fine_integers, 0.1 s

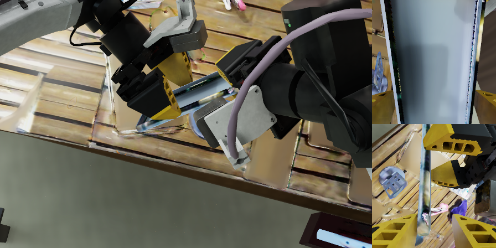R 232 -97 285, 30 45 -84, 50 68 54, 33. L 230 -36 204, -45 -80 -39, -79 15 60, 76. Camera 0 3 846, 28 -8 -96, 17 -98 13
23219,-9746,28503,8916,27375,8170,3261,22957,-3591,20449,15305,-12599,2279,7635

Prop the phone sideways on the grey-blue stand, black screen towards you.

23478,-9706,26030,9218,27751,7448,3210,22953,-3588,20423,15305,-12598,2278,3445
